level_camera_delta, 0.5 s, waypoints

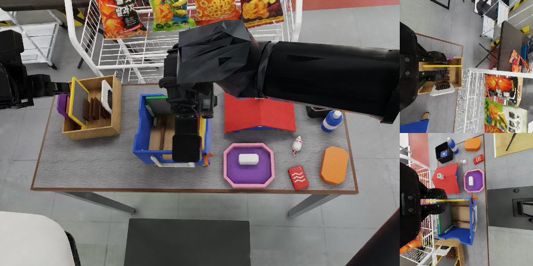R -70 615 294, 0 98 21, -100 0 4, 6. L -492 686 436, -4 88 47, 100 0 8, 17. Camera 839, -11 92 37, 99 12 0

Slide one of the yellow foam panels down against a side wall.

R501512500500500500494 L500500500500500500501
